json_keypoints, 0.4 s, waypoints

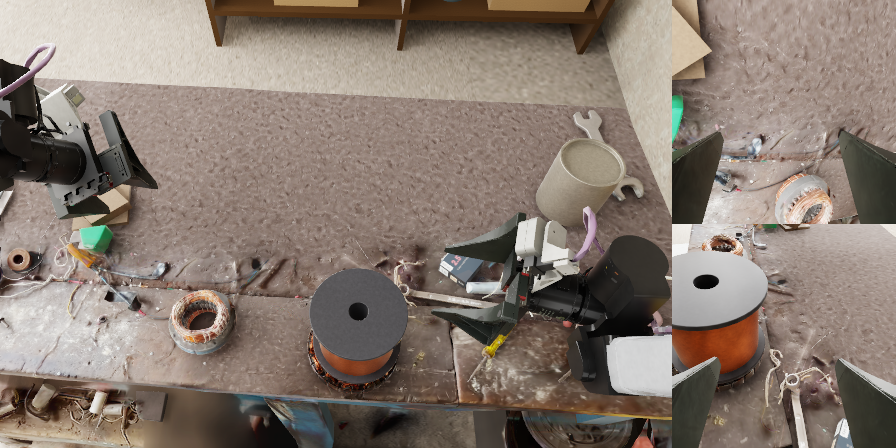R 296 -150 134, 29 96 -2, 96 -28 8, 87. L 441 306 125, 52 -28 -80, 19 -88 43, 87. Camera 1 -10 715, 55 1 -84, 1 -100 0
{"right": {"points": [262.1, -265.2, 136.4, 245.2, -135.1, 129.9, 347.4, -165.4, 138.6]}, "left": {"points": [377.8, 339.7, 221.6, 450.9, 259.0, 148.1, 430.6, 353.4, 102.1]}}

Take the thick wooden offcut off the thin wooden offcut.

{"right": {"points": [262.1, -265.2, 136.4, 245.1, -135.1, 130.0, 347.4, -165.3, 138.4]}, "left": {"points": [431.5, 372.0, 222.0, 506.9, 332.0, 122.2, 450.7, 420.7, 101.5]}}
